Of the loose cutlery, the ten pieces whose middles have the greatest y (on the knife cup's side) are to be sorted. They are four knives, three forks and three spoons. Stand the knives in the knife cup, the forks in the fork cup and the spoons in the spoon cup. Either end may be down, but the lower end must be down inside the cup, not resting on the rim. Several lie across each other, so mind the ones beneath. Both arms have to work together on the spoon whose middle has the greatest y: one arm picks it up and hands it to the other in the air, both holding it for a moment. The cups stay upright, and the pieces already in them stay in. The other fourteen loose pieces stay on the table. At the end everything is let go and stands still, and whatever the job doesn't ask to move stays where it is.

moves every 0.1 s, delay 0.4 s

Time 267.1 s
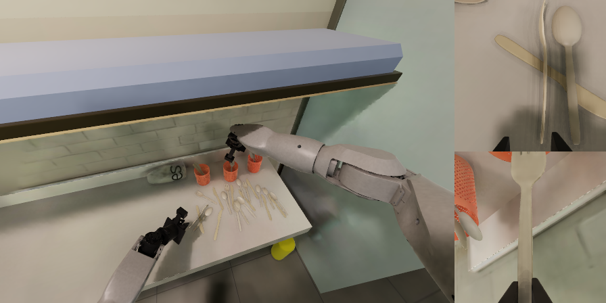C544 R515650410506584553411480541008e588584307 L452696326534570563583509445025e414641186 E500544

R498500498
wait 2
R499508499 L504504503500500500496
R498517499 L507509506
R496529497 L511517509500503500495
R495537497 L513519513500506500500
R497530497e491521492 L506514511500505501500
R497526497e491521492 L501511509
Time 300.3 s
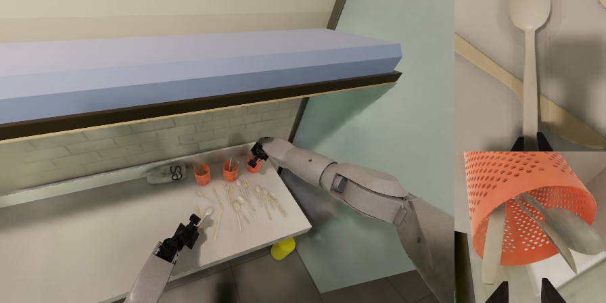C544 R549675421504584554420470553020e596597299 L463707326531570564582514445008e426646187 E500544

R506497483501509507500 L507473513504509508500
R509499482501509507500 L504472517505508509500
R509497481502512510500 L508471519506510511500
R502498482501508508500 L509475517505509509500
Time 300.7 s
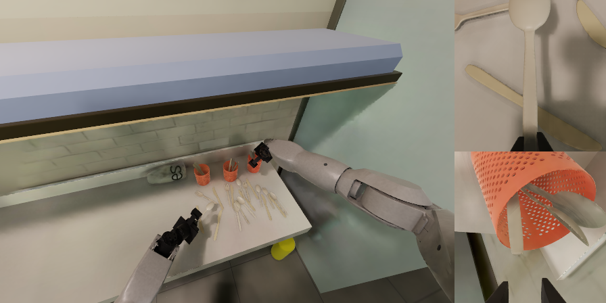C544 R552672416503583556431461561020e605599295 L463696327530570564577521440008e420644188 E500544

R507501481501508507500 L509473521505508509500
R508498481501511510500 L512474522505509511500
R506499482501508509500 L511475522505508509500
R508501482501508508500 L510474524506509508500
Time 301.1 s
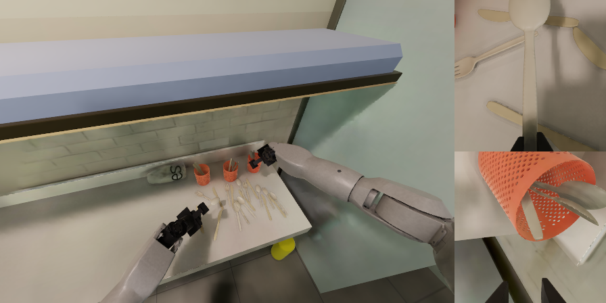C544 R554670408501581559448450570020e614602289 L469686333530571564563536431008e412641197 E500544

R507499481501510510500 L513475526505510510500
R506500482501509509500 L511477524505508509500
R507502482501508508500 L512474528506508509500
R507502480501510510500 L515477528505509510500
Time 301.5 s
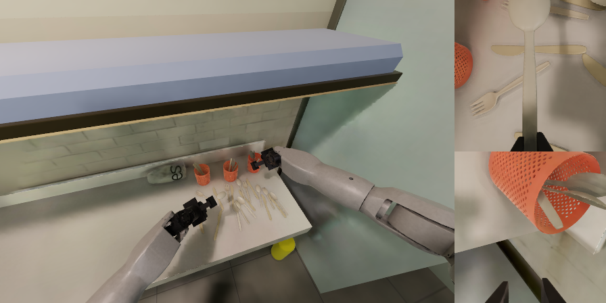C544 R556669402499580560463444574020e620605283 L474678339529571564549547426008e407639209 E500544

R506501482500508509500 L514481525504509509500e504496533
R506503480500508509500 L513477530506508509500e506496534
R507501480501510510500 L515477532506509510500
R506502481500508509500 L518483526504509508500
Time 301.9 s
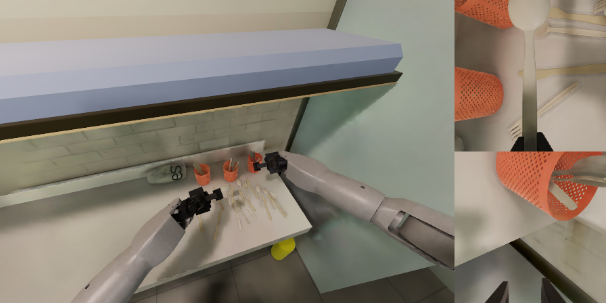C544 R559668395497578563481438576020e625609276 L480670347528571565533556424008e405637222 E500544

R506505480499508509505e505516476 L518479530505509508500
R507503480500509510505e504519473 L518480532506509510500
R504504480500508510500 L516481530505508509500
R504509477499508510500 L519481529505509508500
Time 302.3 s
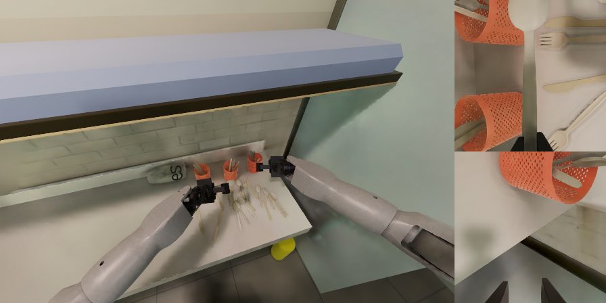C544 R561667390495576565498435576020e629612269 L484665355526572565516563424008e405635233 E500544

R505508477499509511500 L520483531505510509500
R505505481500507510500 L518486528504508508500
R506505480499507510500 L519483530505508508500
R506505479499509511500 L521485530505510510500
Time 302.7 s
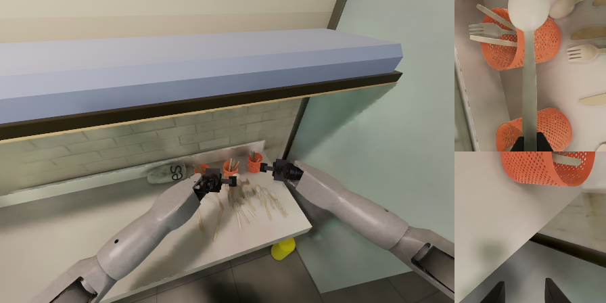C544 R564667383493575566517436574024e631619259 L492659367525571565497568427008e408631249 E500544

R504504481499508509500 L519487527504509509500
R503508479499507510500e494518471 L520485528504509508500
R503506479499508512500e492520468 L521488530504510510500
R502506481499508511500 L518489526504508509500
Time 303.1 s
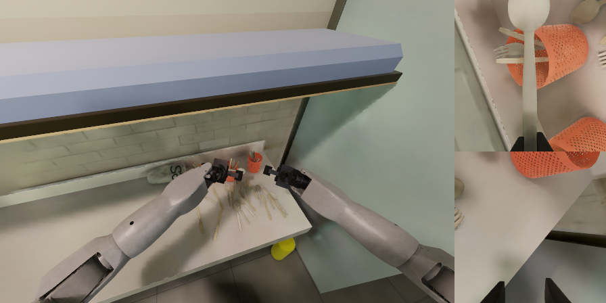C544 R565668377490573567533439572024e632623251 L498656375525571566481570431008e412627259 E500544

R498510478498507511500 L521487527504509508500
R499508479499508513500 L522490529504510510500
R501505484499507511500 L519491524504508509500
R501507484498507511500 L520489526504509509500
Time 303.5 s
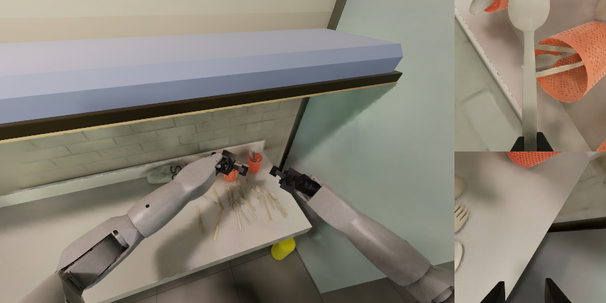C544 R570668371489571569551444565024e631629239 L506653387523572566460569439008e419622272 E500544

R500505483499509513500 L521492528504511511500
R500503487500507510500 L515492523503508508500
R496508484498506511500 L519489524504509508500
R498507484498508515500 L523493527505512511500
